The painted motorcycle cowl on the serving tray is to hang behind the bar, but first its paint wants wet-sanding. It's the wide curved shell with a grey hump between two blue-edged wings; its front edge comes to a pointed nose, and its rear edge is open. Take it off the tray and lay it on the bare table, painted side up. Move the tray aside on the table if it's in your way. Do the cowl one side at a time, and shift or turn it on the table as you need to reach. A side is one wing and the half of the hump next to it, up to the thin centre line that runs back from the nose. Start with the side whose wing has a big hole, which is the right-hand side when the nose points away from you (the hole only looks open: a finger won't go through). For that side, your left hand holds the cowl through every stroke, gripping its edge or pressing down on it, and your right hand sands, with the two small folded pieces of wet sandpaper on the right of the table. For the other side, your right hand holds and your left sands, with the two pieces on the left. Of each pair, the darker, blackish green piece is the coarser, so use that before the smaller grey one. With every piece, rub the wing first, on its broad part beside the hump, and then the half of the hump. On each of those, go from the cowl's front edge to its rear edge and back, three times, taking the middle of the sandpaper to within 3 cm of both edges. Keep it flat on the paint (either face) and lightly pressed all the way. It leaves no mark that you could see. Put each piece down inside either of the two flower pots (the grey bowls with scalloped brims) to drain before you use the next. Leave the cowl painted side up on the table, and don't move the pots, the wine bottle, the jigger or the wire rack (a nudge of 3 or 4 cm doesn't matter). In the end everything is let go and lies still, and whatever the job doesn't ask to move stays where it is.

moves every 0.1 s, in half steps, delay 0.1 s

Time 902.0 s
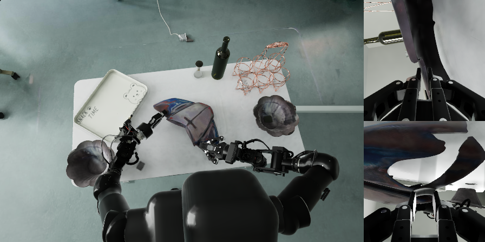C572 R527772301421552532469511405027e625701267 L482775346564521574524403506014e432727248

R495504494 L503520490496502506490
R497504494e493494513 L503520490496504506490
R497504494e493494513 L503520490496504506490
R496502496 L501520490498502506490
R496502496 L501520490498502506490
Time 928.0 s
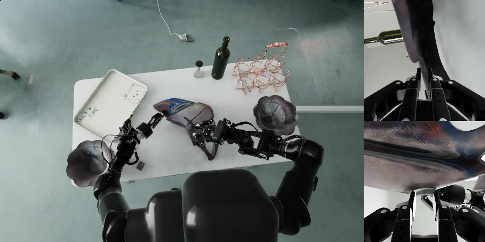C572 R514764321421552533461498408027e614700279 L482775346564521574524403506014e432727249

R485502487509496487490 L503520490496502506490
R487502487504496494490 L503520490496502506490
R500500500500500500490 L503520490498502506490
R500500500500500500490 L503520490498502506490
R504490500 L503520490496504506490
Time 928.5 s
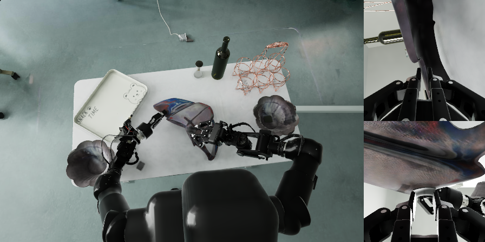C572 R513765319424555534462504407027e613699280 L482775346564521574524403506014e432727248

R502490500 L503520490496504506490
R500490504 L503520490496502506490
R497490508 L503520490498502506490
R497490508 L503520488498502506490
R496494506e498502500 L503520488496502506490
